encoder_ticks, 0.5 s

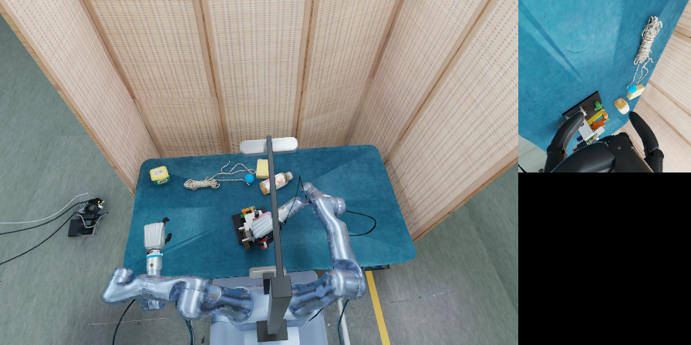R joints 89 -90 -19 -48 45 -76 240, 259 -1 137, -73 -17 -66, -24 97 2, 9, tips -27 101 103, -49 109 129, -52 87 95, -55 85 65, -70 83 53. L joints -15 -72 11 -93 74 107 9, 332 409 206, 53 -50 -69, 82 7 57, 51, tips 25 94 124, 45 132 141, 38 76 82, 48 74 63, 62 70 51. Camera -181 36 1406, 54 -2 -84, -6 -100 -1
3058,1026,1835,1503,2564,1188,4784,9,-27,101,103,-49,109,129,-52,87,95,-55,85,65,-70,83,53,1880,1226,2175,989,2885,3261,2154,51,25,94,124,45,132,141,38,76,82,48,74,63,62,70,51

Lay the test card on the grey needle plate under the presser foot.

3082,1083,1845,1366,2575,1286,4699,0,-27,101,104,-49,109,129,-52,87,95,-55,85,65,-70,83,53,1880,1226,2175,989,2885,3261,2154,53,24,95,124,45,132,140,38,76,82,48,74,63,62,70,51
